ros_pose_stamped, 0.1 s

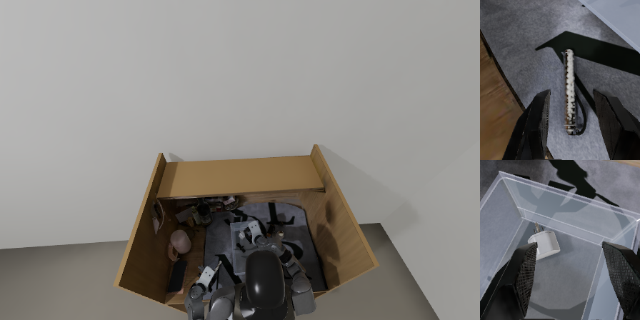R 326 30 104, 68 36 -64, 46 -89 -1, 52. L 132 218 69, 67 -30 -67, -49 -86 -10, 35. Camera -93 65 1111, 69 2 -72, 1 -100 -2
right_pose: {position: {x: 0.3262, y: 0.0301, z: 0.1037}, orientation: {x: -0.881, y: -0.213, z: -0.409, w: 0.105}}
right_gripper: {position: 0.0524}
left_pose: {position: {x: 0.1316, y: 0.2182, z: 0.0691}, orientation: {x: 0.879, y: -0.254, z: 0.399, w: 0.057}}
left_gripper: {position: 0.0353}

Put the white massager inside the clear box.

right_pose: {position: {x: 0.3207, y: -0.0011, z: 0.1182}, orientation: {x: -0.884, y: -0.119, z: -0.442, w: 0.089}}
right_gripper: {position: 0.0534}
left_pose: {position: {x: 0.1315, y: 0.2182, z: 0.0690}, orientation: {x: 0.879, y: -0.254, z: 0.399, w: 0.057}}
left_gripper: {position: 0.0356}
